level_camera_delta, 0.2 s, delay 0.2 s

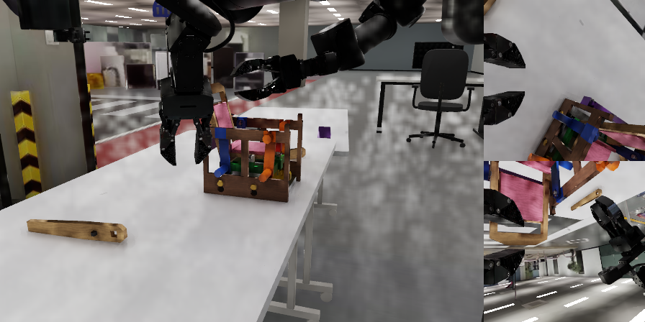R -7 76 961, -88 17 -45, -22 -97 7, 33. L -105 190 722, -11 87 48, 97 -1 23, 35. Camera 318, 0 27 96, 100 0 0

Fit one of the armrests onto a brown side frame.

R500500500500500500501 L479516471500465499501
